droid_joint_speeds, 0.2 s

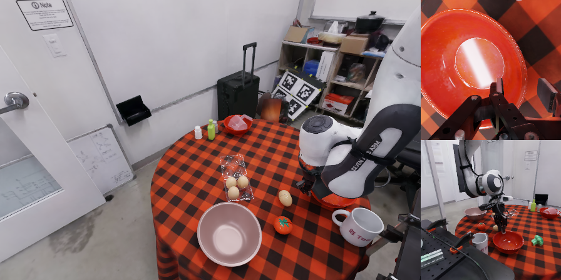R joints 13 40 -21 -135 -15 165 39, 435 -117 60, -14 -27 -95, 46 83 -30, 41. Camera 366 445 674, 59 -51 -63, -69 -73 -5

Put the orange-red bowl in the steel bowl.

[0.00, 0.00, 0.00, 0.02, 0.01, -0.05, 0.01, 0.50]
